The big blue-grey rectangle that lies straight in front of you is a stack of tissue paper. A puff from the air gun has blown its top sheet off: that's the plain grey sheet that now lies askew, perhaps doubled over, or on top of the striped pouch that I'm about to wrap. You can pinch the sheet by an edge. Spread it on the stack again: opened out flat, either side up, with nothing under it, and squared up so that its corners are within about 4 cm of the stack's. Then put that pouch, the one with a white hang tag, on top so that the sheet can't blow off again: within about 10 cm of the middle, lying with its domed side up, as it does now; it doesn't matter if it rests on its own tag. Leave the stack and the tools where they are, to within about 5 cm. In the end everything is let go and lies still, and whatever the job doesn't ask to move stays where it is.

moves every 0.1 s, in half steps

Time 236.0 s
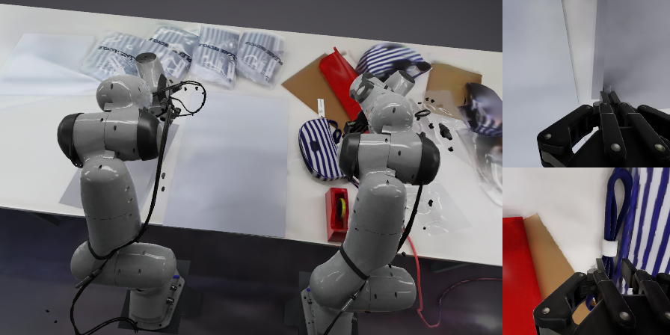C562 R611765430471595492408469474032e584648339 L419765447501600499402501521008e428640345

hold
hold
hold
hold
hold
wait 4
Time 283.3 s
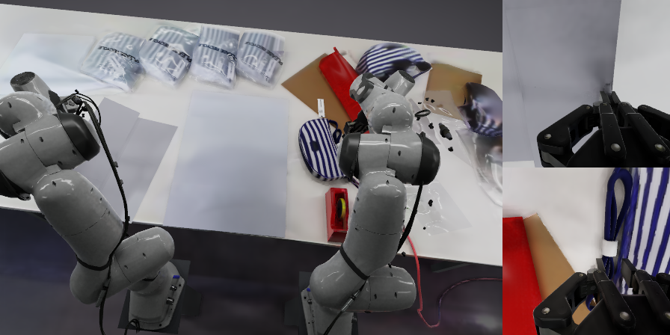C562 R611765430471595492408469474032e584648339 L331756414495600501403495525009e398634329

hold
hold
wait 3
L506480498
L509460497501500502491
L519424494501500504491
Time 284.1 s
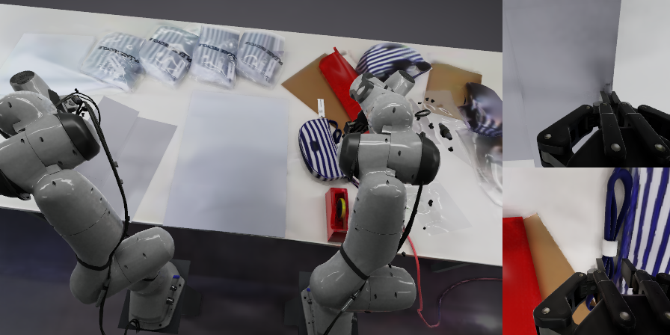C562 R611765430471595492408469474032e584648339 L330754415494600502403494525009e398633329

L528390488
L537360479499498504491
L544344468498496505491
L547340463498496505491
L549342458496496506491
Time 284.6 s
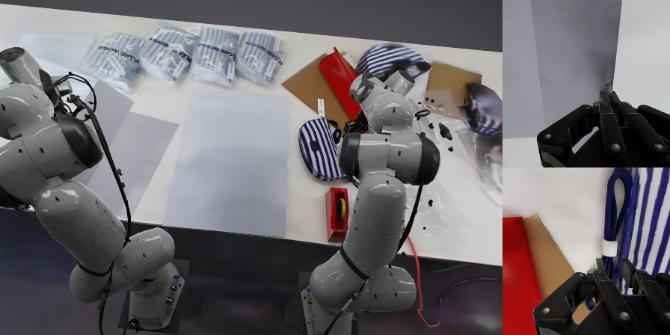C562 R611765430471595492408469474032e584648339 L334733417491599505404490525009e404627321

L553348457496496506491
L553352459496494506491
L555354464498496507491
L557354468499496509491
L558354472500498513491
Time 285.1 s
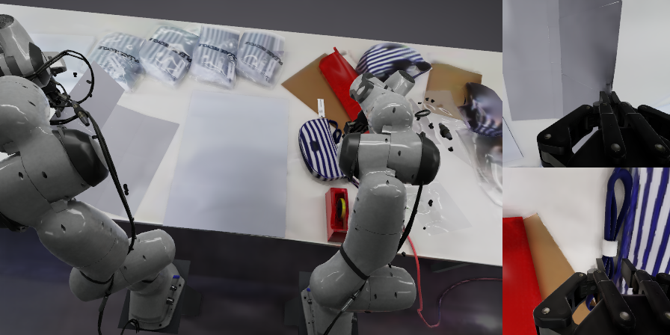C562 R611765430471595492408469474032e584648339 L343702414485599506404484524009e413619308

L561356475501500516491
L564358478502502518491
L567360479502502518491
L569362481503502520491
L569362481503502520491
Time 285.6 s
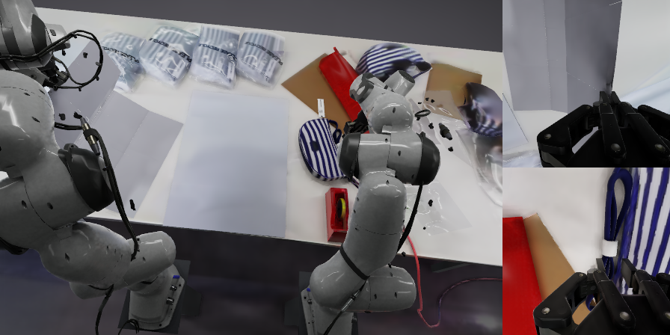C562 R611765430471595492408469474032e584648339 L353675414473596511408471526009e420616298

L570364482501502521491
L568364483501502521491
L567364486503502520491
L565364486503502520491
L565366486503502520491
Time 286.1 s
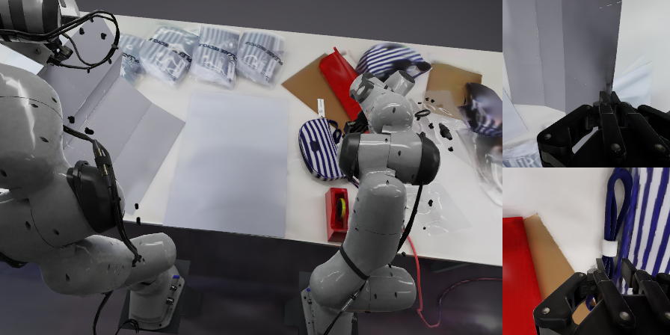C562 R611765430471595492408469474032e584648339 L366649414461591516414458528009e425615291

L564366489503502522491
L564366491503502522491
L564366491503502520491
L565366493503502520491
L564364495503502520491
